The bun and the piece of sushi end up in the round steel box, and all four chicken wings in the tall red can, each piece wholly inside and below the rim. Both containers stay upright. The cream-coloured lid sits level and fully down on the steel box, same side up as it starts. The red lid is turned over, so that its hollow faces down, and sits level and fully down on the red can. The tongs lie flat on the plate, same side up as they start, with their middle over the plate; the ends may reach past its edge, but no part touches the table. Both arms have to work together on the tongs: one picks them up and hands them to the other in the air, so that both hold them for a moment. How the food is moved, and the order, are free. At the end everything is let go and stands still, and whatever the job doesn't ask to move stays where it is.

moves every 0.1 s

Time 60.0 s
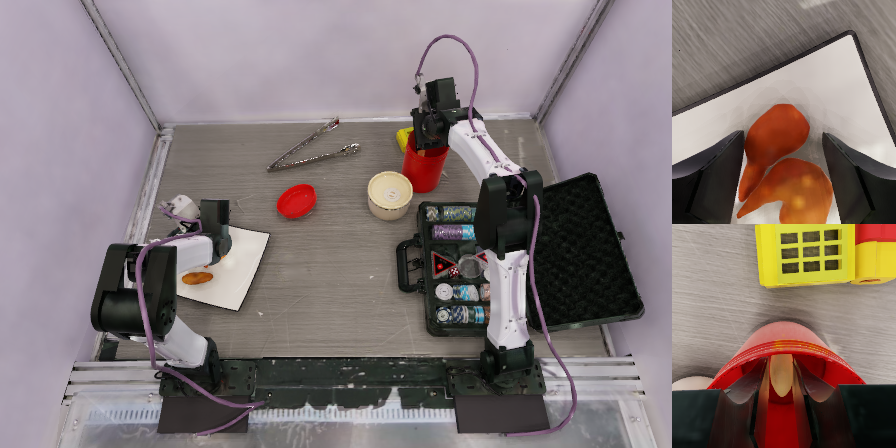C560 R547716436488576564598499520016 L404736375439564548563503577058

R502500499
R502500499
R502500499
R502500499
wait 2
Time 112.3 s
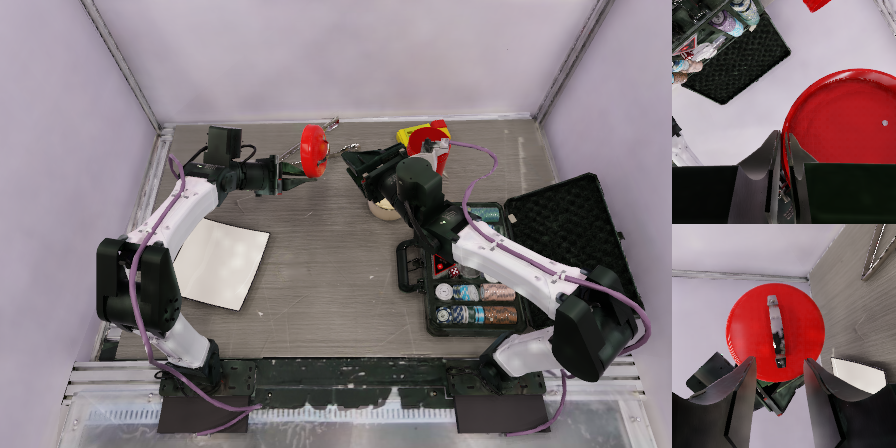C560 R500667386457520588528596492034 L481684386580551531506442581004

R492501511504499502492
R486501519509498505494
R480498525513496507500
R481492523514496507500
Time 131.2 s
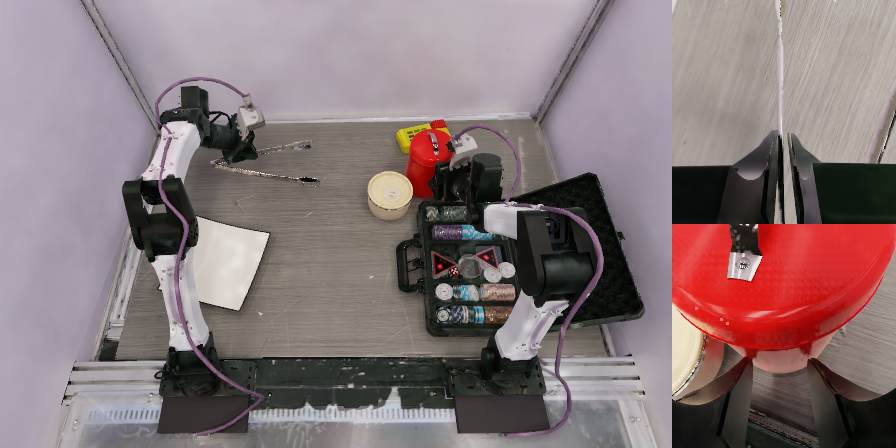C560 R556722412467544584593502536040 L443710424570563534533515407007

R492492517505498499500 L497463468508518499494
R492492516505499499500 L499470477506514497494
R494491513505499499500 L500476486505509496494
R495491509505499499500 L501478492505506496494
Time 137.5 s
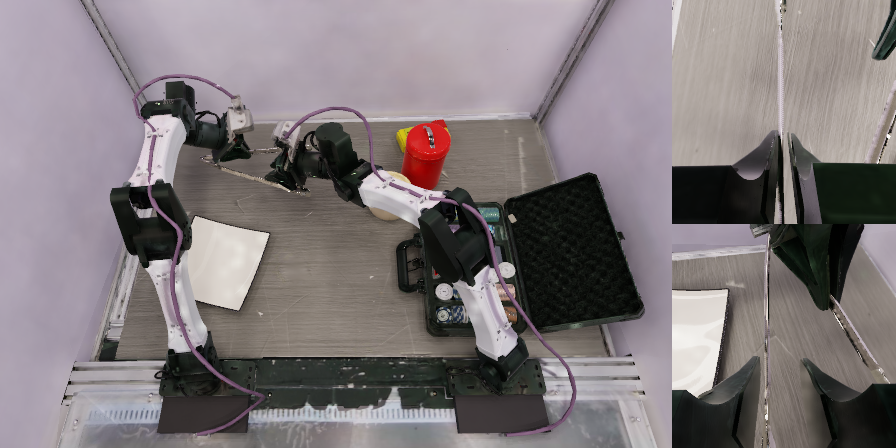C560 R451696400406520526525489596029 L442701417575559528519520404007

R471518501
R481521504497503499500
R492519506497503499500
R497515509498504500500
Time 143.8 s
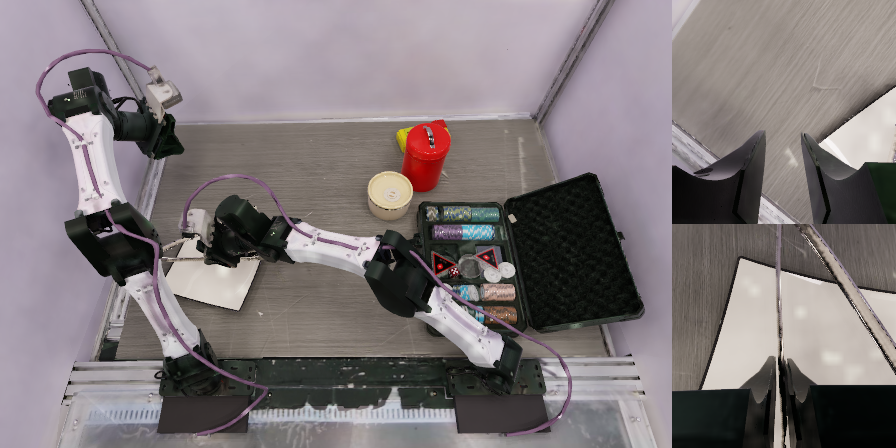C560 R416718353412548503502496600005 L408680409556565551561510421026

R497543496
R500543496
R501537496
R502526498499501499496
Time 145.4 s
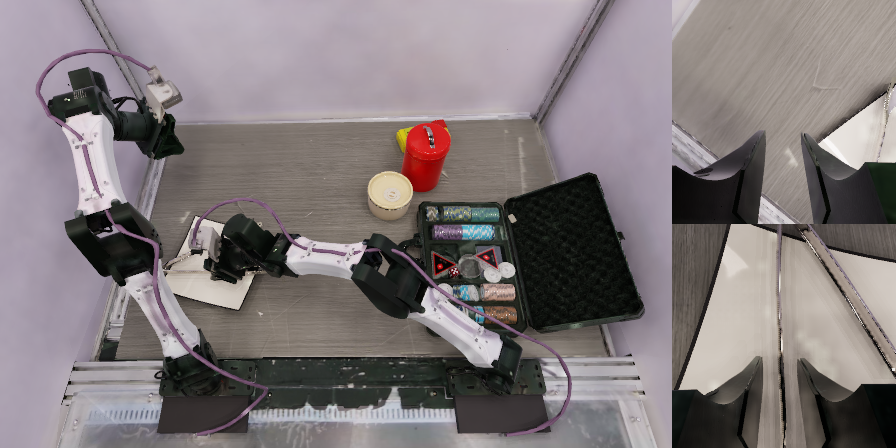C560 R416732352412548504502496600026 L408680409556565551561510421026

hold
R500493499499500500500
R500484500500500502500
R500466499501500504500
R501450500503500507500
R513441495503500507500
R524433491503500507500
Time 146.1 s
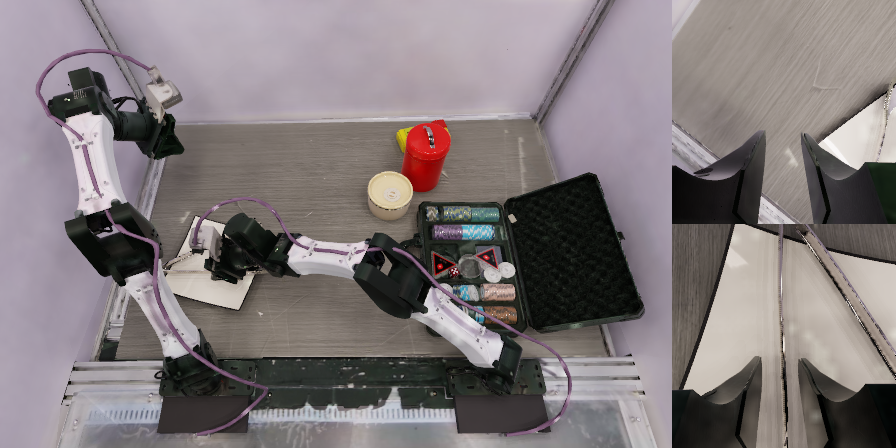C560 R419730351412548504502496600026 L408680409556565551561510421026

R532431488503500507500
R533433489503500508500
R528446491503500507500
R523461494502500505500
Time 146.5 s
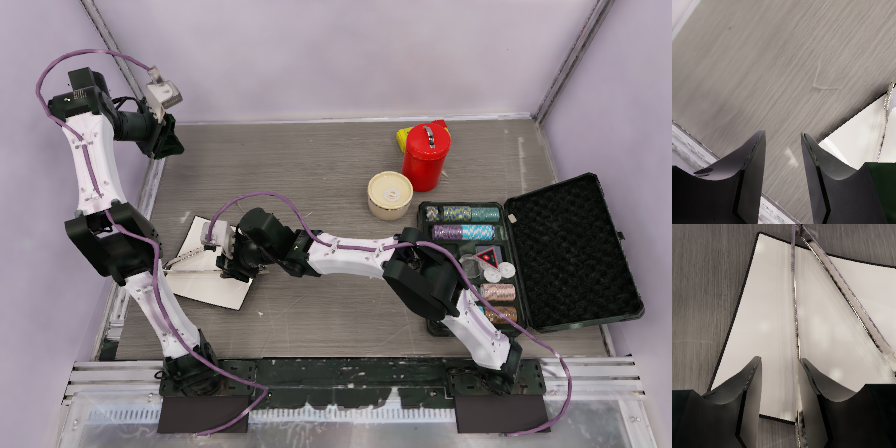C560 R428716347410544504502494600026 L408680409556565551561510421026

R516472497501500504500
R513478498501500503500
R510479500501500503500
R507477502501500504500
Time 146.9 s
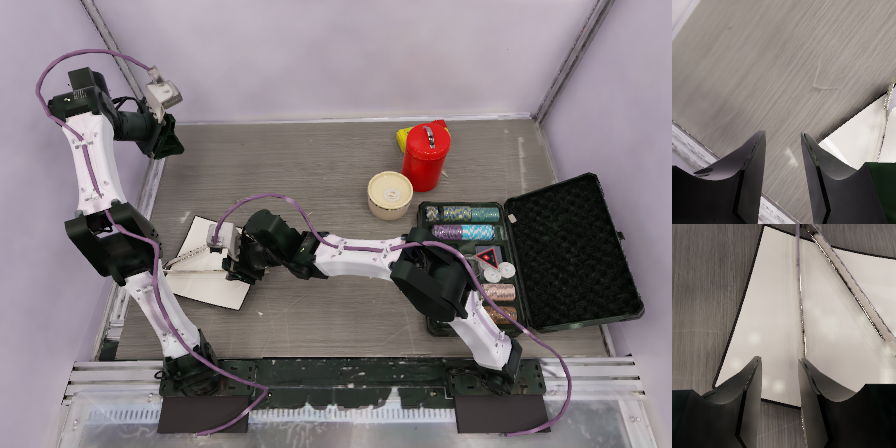C560 R431716346411545504502495600026 L408680409556565551561510421026

R504474503502500504500
R504474503502500504500
R504475502501500504500
R504475503501500504500
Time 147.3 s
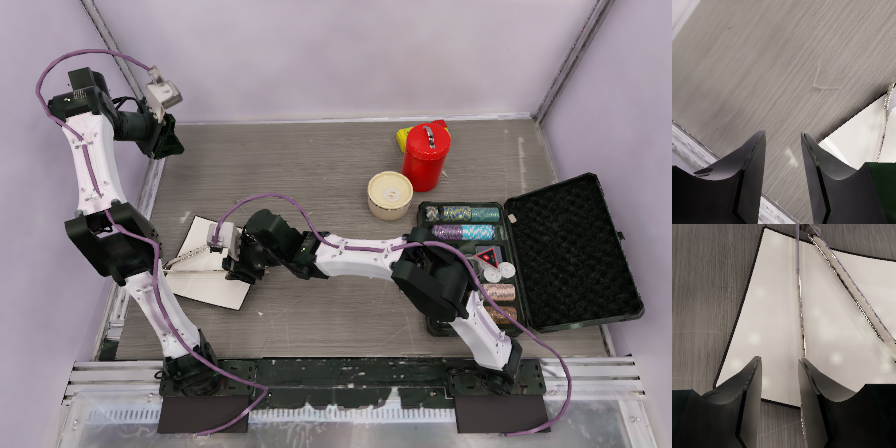C560 R431714346410544505502494600026 L408680409556565551561510421026

R503477502501500504500
R502485500
R502497500
R502507500
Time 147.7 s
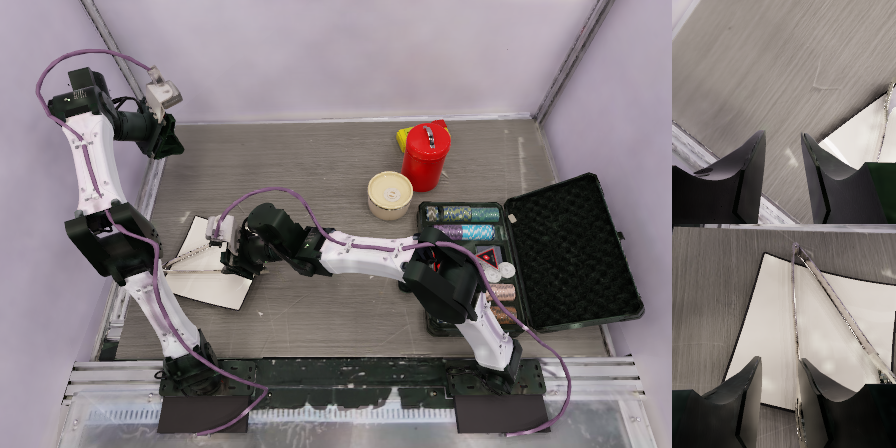C560 R431707345408540505502492600026 L408680409556565551561510421026

R502510501
R501508502
R500506502
R500506501
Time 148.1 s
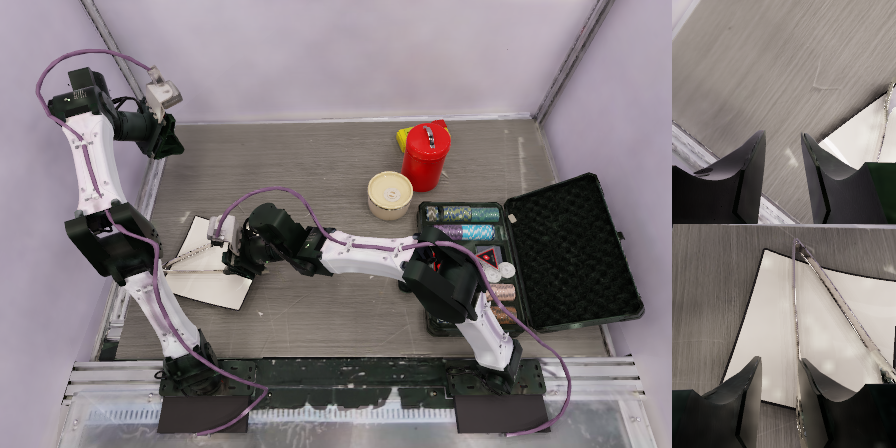C560 R431708346408540505502493600026 L408680409556565551561510421026

R499506500
R499506500
R499505500
R499506500
R499505500
R499505500
R499504500
hold
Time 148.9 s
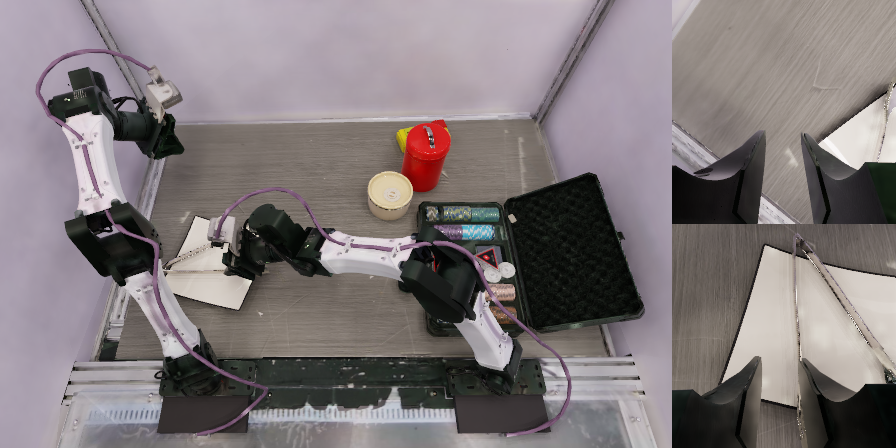C560 R431709346409541505502494600026 L408680409556565551561510421026

hold
R500498500
R500498500
R500498500
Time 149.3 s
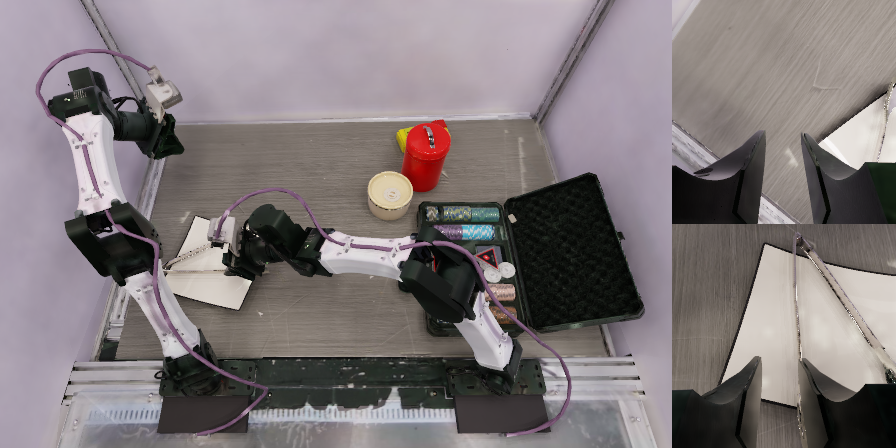C560 R431710346409541505502494600026 L408680409556565551561510421026

R500498500
R500498500
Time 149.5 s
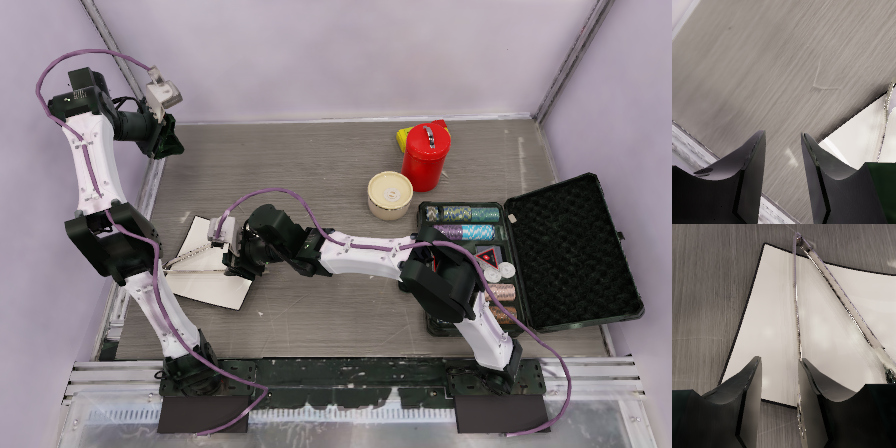C560 R431710346409541505502494600026 L408680409556565551561510421026

done
